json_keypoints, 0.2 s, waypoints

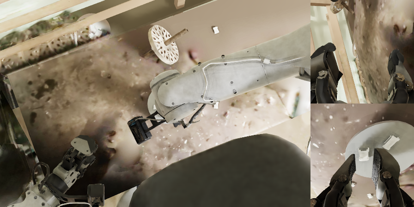R 314 -73 50, -1 1 -100, 99 10 -1, 24. L 295 165 127, 46 -78 -43, -39 26 -89, 74. Camera 193 21 981, 17 -7 -98, -37 -93 0
{"right": {"points": [315.3, -73.4, 169.6, 292.4, -74.9, 49.8, 336.5, -70.4, 49.5]}, "left": {"points": [240.5, 258.2, 177.8, 277.2, 176.6, 85.0, 313.6, 152.5, 168.3]}}

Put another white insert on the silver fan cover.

{"right": {"points": [315.4, -72.6, 169.7, 292.2, -75.0, 49.7, 338.2, -70.4, 49.6]}, "left": {"points": [240.5, 258.3, 177.6, 277.1, 176.7, 84.8, 313.7, 152.6, 168.2]}}
